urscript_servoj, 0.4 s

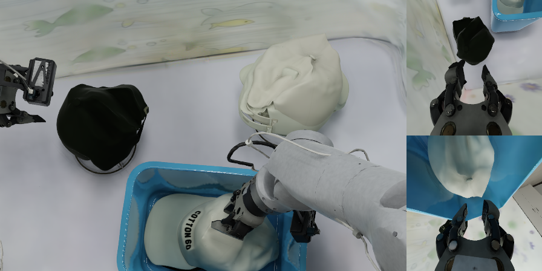R joints 55 -100 -76 -109 -130 33 -3, 322 -19 196, -13 44 -89, -88 36 31, 35. L joints -28 -71 84 -37 61 -52 78, 548 274 293, -4 -53 -85, -96 25 -12, 36. Camera 193 41 1269, 26 -4 -96, -14 -99 0
servoj([0.9527, -1.7390, -1.3247, -1.8985, -2.2701, 0.5785, -0.0605]) # right
rq_move(182) # right
servoj([-0.4870, -1.2373, 1.4579, -0.6435, 1.0642, -0.9143, 1.3671]) # left
rq_move(180) # left

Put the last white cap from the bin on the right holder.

servoj([0.8704, -1.7179, -1.3001, -1.8842, -2.3543, 0.5169, -0.0241]) # right
rq_move(180) # right
rq_move(178) # left
